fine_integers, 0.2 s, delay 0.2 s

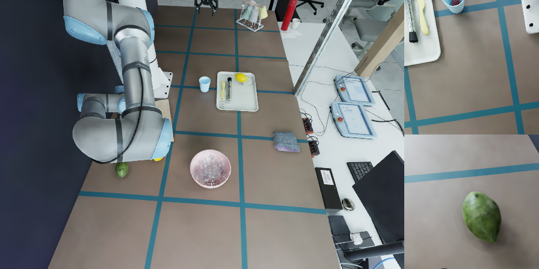R -12 -570 69, -5 -55 -84, -99 13 -3, 87. L 352 299 353, 0 0 -100, -98 20 0, 87. Camera 412 -1101 1013, -3 57 -82, 100 7 1
-1167,-57003,6904,17492,-20151,5556,8709,35206,29889,35339,-19830,24365,29,8673

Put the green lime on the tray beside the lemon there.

-1687,-59075,7143,17946,-19452,5503,8760,35209,29881,35329,-19829,24363,30,8714
